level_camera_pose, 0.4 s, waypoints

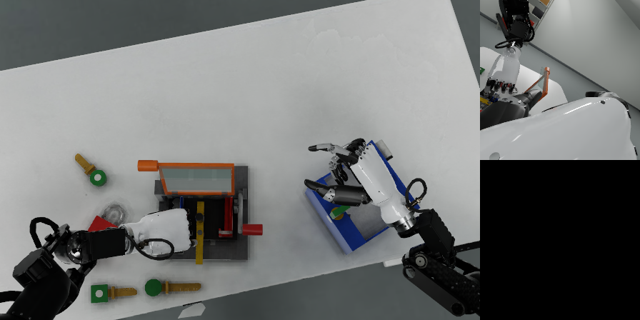R 120 991 246, -99 4 11, 6 -58 81, 52, tips -18 110 203, -17 183 218, -32 110 174, -53 115 167, -72 125 156. L -137 1226 142, 2 99 -15, 98 1 17, 39, tips 30 110 190, 32 184 200, 39 126 148, 60 131 142, 81 134 135. Camera 1276, 0 97 25, 100 0 0
R530748312401504511506442581052t500500500i500500500m500500500r500500500l500500500 L466806286502599485598501517039t500500500i500500500m500500500r500500500l500500500

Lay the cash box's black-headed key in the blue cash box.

R530748311401504511506442581058 L466807287503599487598500517045i500499500
